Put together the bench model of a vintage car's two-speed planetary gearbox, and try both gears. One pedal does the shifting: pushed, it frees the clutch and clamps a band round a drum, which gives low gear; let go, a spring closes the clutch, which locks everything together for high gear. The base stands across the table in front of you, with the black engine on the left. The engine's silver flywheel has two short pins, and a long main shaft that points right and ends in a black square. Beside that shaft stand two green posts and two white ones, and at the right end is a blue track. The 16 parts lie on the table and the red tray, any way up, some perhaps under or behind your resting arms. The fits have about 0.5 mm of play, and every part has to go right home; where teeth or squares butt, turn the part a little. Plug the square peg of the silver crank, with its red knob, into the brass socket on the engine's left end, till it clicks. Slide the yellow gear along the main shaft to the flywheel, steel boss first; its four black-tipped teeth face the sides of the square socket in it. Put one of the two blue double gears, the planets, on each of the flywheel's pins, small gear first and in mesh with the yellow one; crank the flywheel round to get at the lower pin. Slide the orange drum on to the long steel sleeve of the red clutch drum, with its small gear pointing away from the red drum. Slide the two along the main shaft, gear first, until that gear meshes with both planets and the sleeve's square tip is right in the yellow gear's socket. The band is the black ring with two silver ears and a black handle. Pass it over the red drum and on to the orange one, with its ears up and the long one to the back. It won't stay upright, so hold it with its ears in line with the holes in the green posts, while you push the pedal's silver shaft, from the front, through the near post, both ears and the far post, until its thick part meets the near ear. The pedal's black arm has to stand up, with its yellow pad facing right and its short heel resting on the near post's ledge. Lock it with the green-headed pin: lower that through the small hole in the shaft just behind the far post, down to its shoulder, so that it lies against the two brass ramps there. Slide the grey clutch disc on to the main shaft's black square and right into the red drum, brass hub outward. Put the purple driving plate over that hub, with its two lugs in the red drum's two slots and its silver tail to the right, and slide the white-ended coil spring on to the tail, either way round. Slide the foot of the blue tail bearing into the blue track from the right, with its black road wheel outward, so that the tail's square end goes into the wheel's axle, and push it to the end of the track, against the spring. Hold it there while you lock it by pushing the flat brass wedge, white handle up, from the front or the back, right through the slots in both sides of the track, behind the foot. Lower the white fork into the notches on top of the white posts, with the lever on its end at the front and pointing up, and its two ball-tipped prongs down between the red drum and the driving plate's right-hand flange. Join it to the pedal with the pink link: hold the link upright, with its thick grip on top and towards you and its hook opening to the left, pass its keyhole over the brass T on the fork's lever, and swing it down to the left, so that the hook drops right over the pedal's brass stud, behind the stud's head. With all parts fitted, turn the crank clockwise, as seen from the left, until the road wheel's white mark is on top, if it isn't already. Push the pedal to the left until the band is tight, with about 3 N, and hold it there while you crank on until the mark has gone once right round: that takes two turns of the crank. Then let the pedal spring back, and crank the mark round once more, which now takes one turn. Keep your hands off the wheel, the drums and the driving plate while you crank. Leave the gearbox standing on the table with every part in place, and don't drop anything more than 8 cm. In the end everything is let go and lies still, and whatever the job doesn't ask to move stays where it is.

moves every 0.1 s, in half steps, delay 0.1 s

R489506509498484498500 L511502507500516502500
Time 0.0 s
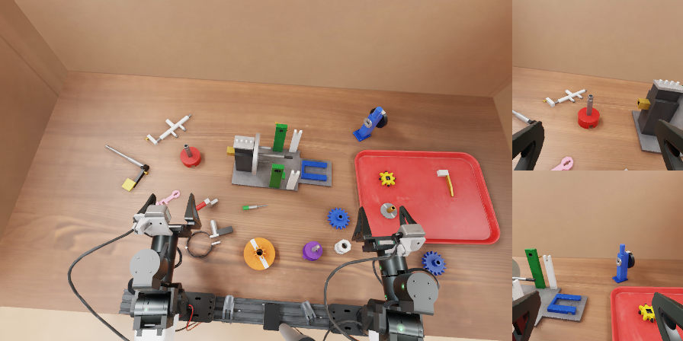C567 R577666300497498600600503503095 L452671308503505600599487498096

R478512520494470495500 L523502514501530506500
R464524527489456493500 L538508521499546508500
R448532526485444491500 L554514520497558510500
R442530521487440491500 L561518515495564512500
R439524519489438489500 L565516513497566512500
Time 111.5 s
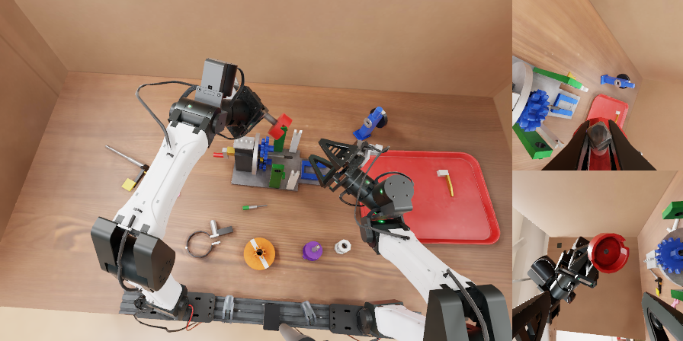C567 R536652330425494566491600499078 L510651354561565546554424535016

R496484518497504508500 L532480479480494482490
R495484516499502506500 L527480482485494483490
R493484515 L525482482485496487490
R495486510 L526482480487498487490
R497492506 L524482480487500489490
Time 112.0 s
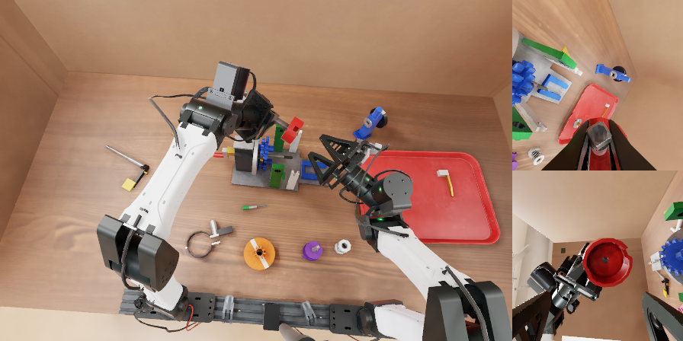C567 R535650332427493568486599496078 L515651350564565541545425549016

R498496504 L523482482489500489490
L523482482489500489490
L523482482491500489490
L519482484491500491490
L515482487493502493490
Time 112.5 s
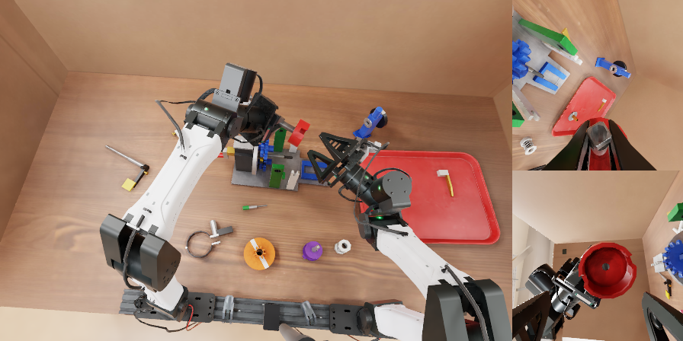C567 R535650333427492568486599496078 L519651348566566537542427555016

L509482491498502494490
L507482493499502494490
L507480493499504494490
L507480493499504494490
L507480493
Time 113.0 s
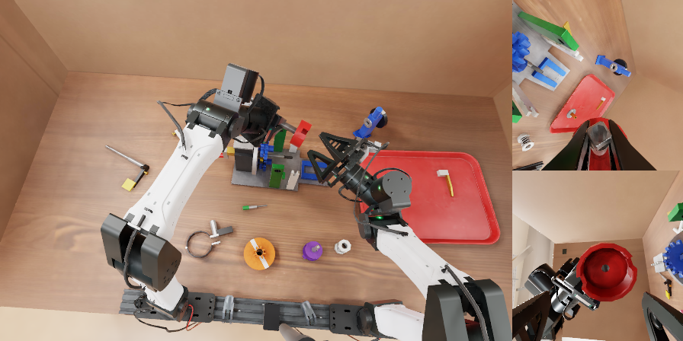C567 R535650333427492568486599496078 L520651347566566536540428557016

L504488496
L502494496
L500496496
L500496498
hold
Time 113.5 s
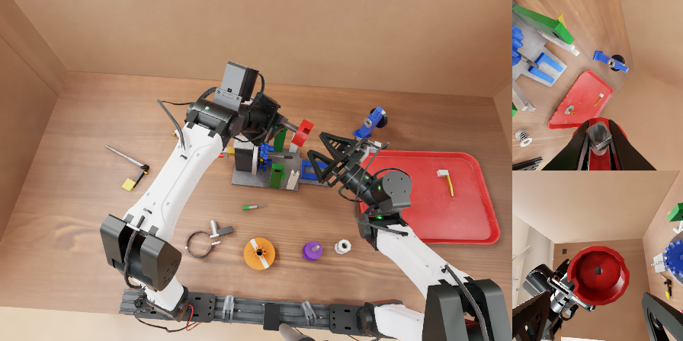C567 R535650333427492568486599496078 L520650347568564535540428556016

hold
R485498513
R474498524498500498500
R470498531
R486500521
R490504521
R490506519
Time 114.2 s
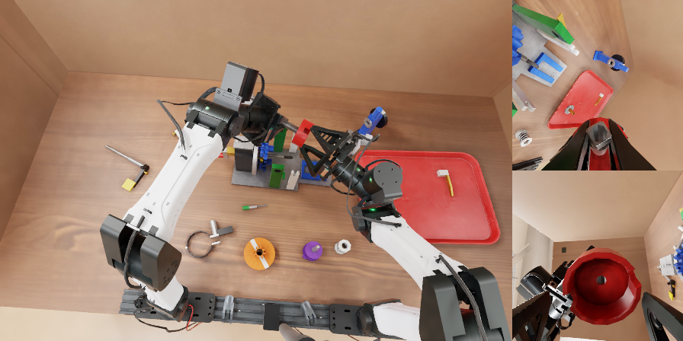C567 R530648336426492567486599496078 L520650347568564535540428556016

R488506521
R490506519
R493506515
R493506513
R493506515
